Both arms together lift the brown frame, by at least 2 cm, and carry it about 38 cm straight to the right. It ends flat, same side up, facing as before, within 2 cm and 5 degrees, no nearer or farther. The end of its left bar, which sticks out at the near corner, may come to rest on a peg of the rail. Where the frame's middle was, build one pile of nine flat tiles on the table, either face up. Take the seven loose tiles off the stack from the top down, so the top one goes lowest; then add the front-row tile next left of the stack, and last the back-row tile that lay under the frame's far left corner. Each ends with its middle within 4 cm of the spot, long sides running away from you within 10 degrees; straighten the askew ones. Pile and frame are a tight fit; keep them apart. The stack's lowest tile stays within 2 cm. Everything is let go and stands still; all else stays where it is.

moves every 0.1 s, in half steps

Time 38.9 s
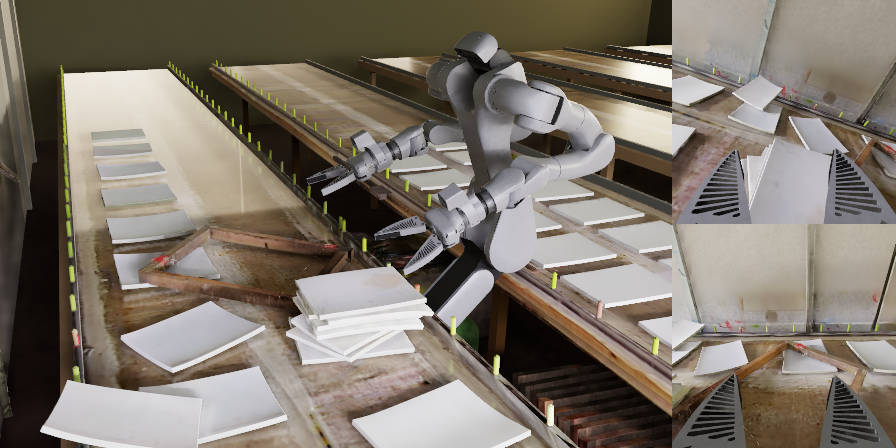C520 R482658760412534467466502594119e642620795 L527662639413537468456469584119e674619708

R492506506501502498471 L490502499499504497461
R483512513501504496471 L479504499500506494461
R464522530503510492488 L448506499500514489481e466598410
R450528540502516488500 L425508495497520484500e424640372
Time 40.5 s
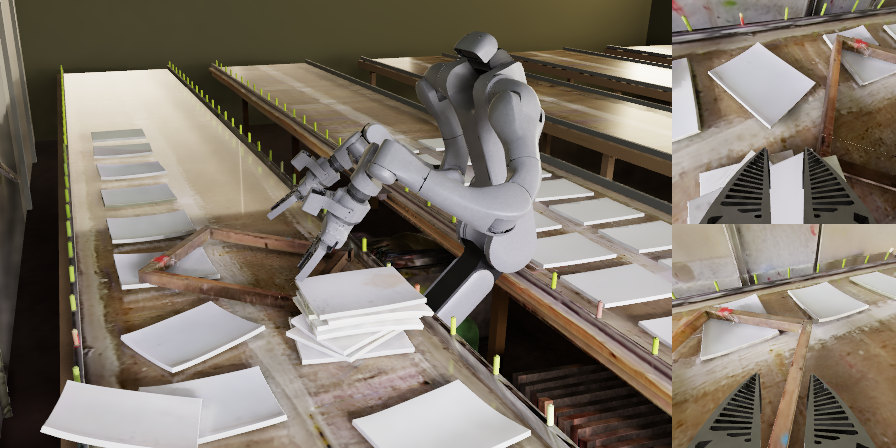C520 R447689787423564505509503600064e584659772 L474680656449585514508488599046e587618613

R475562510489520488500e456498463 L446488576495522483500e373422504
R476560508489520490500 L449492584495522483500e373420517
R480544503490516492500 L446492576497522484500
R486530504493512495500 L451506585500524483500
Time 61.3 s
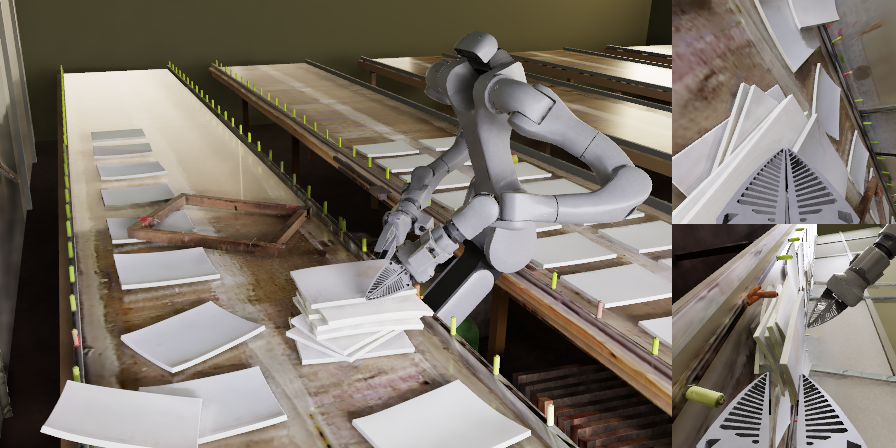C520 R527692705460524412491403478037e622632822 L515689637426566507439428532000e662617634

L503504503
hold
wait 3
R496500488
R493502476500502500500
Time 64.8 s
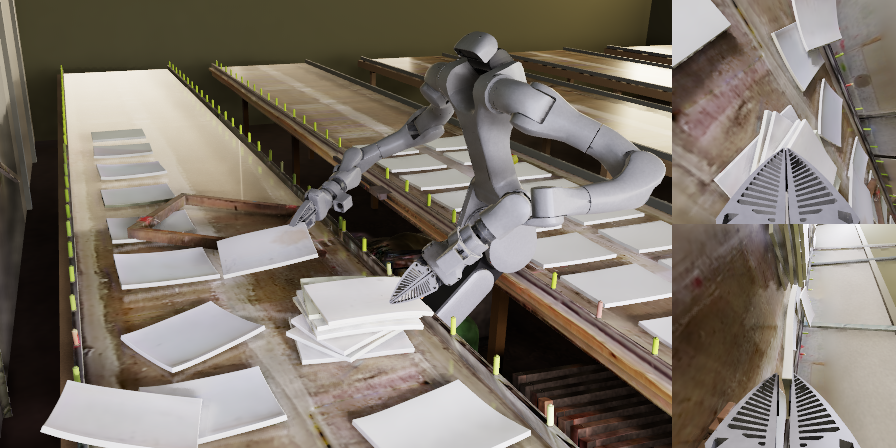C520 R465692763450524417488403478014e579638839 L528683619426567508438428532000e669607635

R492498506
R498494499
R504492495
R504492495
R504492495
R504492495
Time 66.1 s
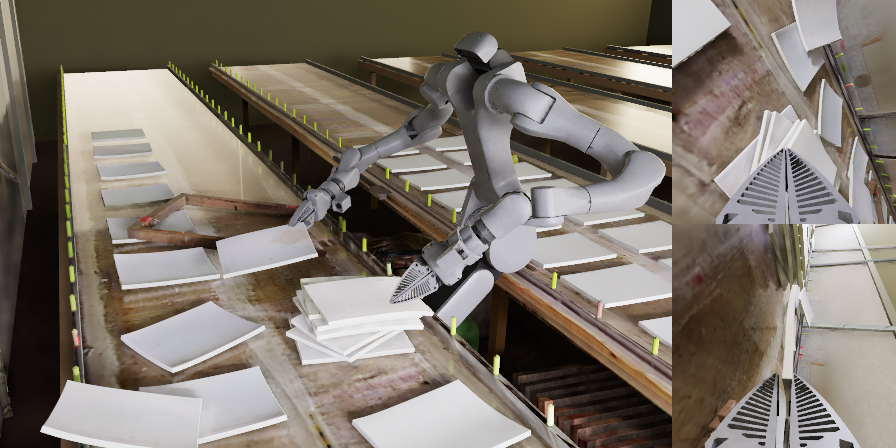C520 R464692764451524416489403479014e578638839 L528683619426567508438428532000e669607635

R501540509500504500490
R498544512
R493538508
R490530505
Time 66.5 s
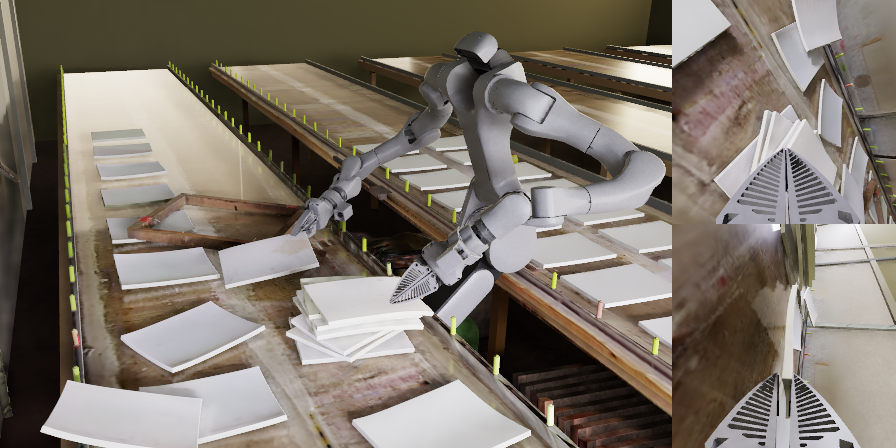C520 R466701765450524417488403479014e577640837 L528683619426567508438428532000e669607635

R490516503
R492506504
R495502502
R497504503
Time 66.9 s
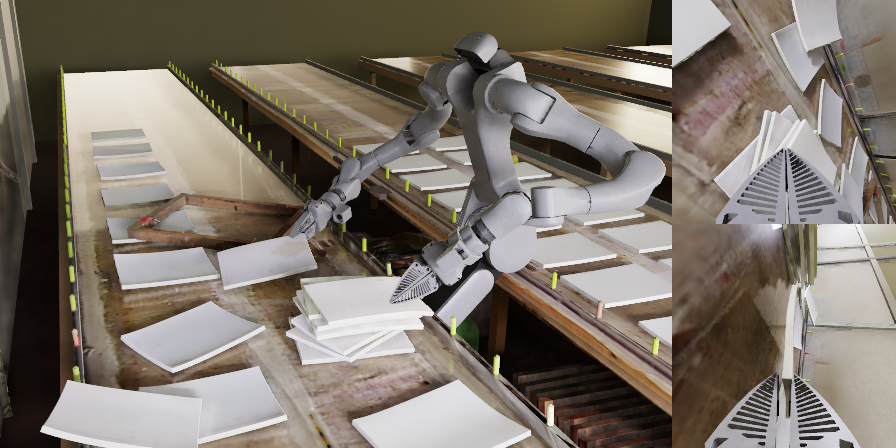C520 R465702765450524417488403479014e576641836 L528683619426567508438428532000e669607635

hold
hold
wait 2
R499506502
R499510502
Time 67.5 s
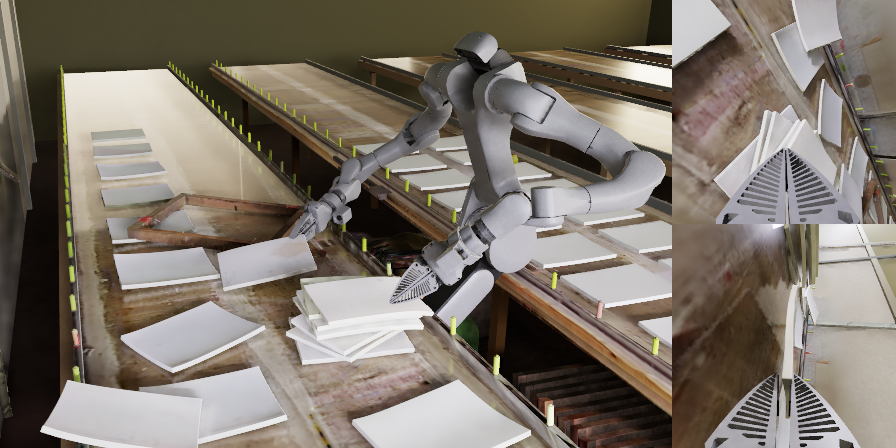C520 R465703765449524417488403479014e576641836 L528683619426567508438428532000e669607635

R499514502505502498518
R499516502508500494518
R501528503514500490516
R503534503519498488500
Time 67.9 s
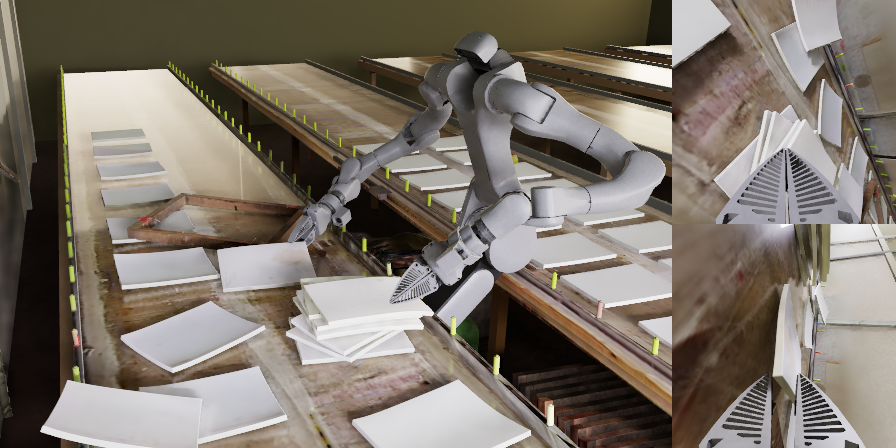C520 R465708765450532419483405473031e576641836 L528683619426567508438428532000e669607635

R505530504518498491500
R502526507515500495500
R503514522508500496500
R505502535
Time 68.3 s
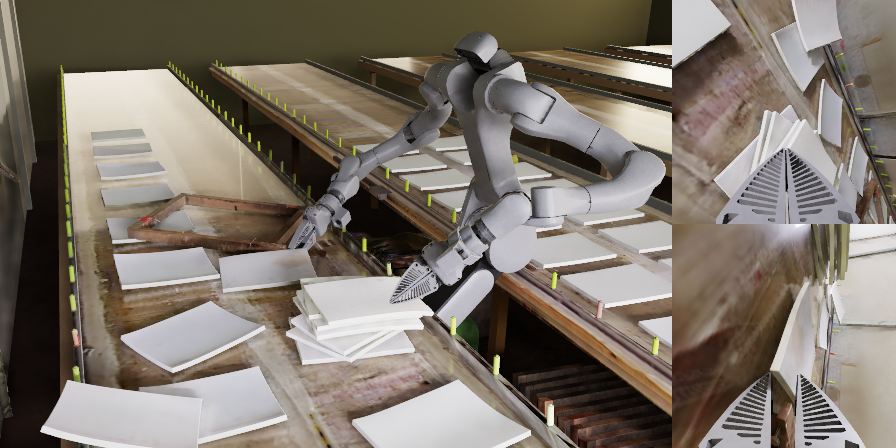C520 R465712766452540422480408466031e576640837 L528683619426567508438428532000e669607635

R513488543
R518480540
R520478526
R521476514
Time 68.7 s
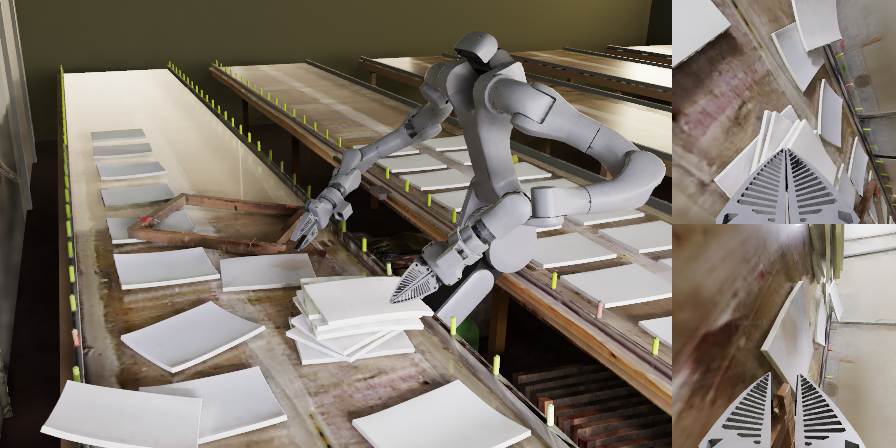C520 R466708774451540422480408466031e578636840 L528683619426567508438428532000e669607635

R515486505
R512500502
R506500500
R504500499
R504500499
R504500499
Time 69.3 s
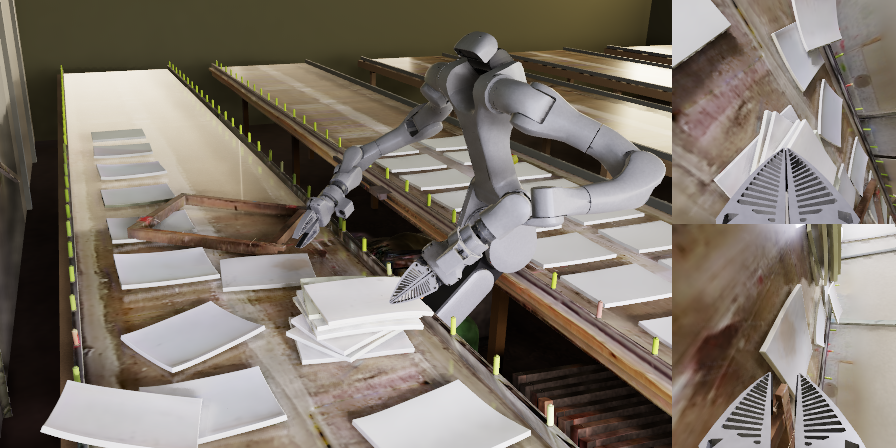C520 R468707775451540422480408466031e579635841 L528683619426567508438428532000e669607635

hold
hold
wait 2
R505494491501502498500 L506508506
R510488482503504499500 L511514512
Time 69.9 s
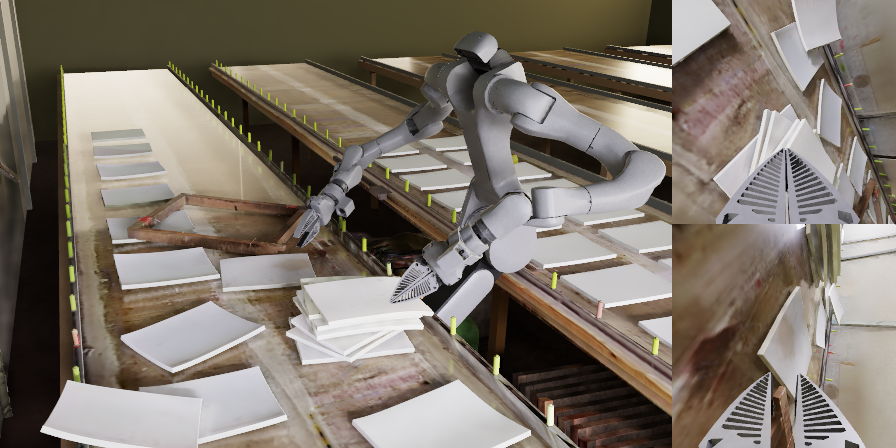C520 R469706773452541422479409465031e581634842 L528683620426566508439428532000e670608637

R523482457506512496500 L522532527
R533476437507518492500 L529544538
R538484403508522490500 L520550533
R532496384508524490500 L508552524
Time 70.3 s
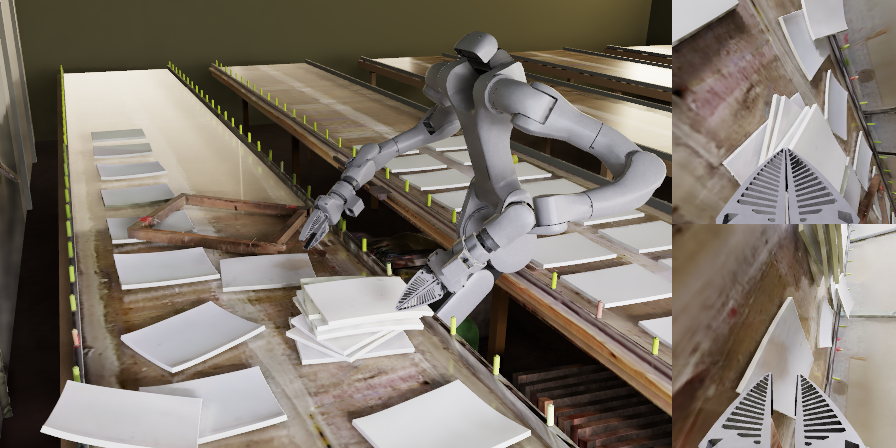C520 R475703757446550432469413461031e595635838 L532692627426567508439428532000e673610642

R525496369508526490500 L496534528
R513496371510528491500 L488518534
R503486370506530494500 L481506548
R499484370506530494500 L480504557
